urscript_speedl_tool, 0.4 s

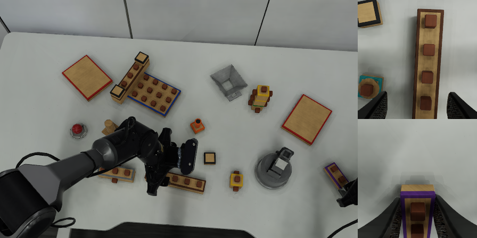R 443 918 201, -10 98 17, -87 -1 -49, 31. L -26 868 241, 25 97 -3, -22 3 -98, 58. Camera 943, 0 92 40, 100 0 0

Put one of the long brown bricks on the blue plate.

speedl(in_tool([-0.001, -0.001, -0.001, 0.00, 0.00, 0.00]), a=5) # right
rq_move(255) # right
speedl(in_tool([0.000, 0.000, 0.000, 0.00, 0.00, 0.00]), a=5) # left
rq_move(108) # left
